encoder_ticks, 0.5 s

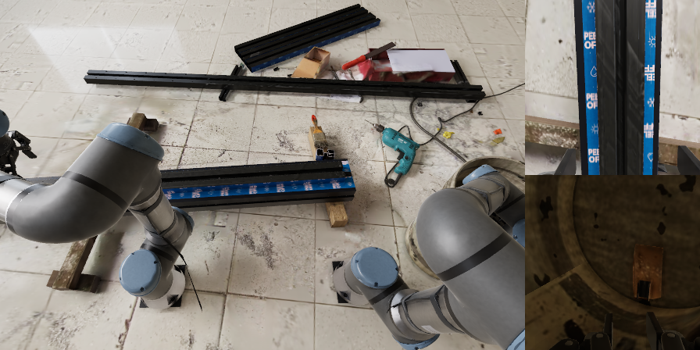R joints -151 -86 -125 -81 88 -70, 24 -662 102, -21 31 -93, 14 -93 -34, 33. L joints -22 -85 -97 -88 90 -26, 295 702 300, 0 0 -100, 100 6 0, 88. Camera -184 -25 1021, 52 0 -85, -2 -100 -2
334,1071,630,1123,3049,1248,33,1793,1077,939,1051,3073,1753,88

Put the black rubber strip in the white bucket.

358,1181,825,867,3057,1269,33,1793,1077,939,1051,3073,1753,88
